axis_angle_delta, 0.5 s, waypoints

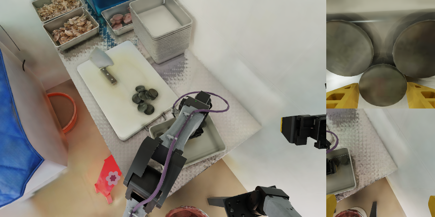R 176 -279 357, 63 -14 -76, -15 -99 5, 93. L 294 -52 18, -3 4 -100, 13 -99 -4, 45. Camera 93 85 750, 43 -10 -90, -22 -97 0

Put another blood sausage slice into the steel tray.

right position: 0.0 0.1 0.0; rotation: 0.42 0.35 0.84 0.1
left position: 0.5 -0.3 0.0; rotation: -0.70 -0.68 0.22 1.4; gripper: 4.0
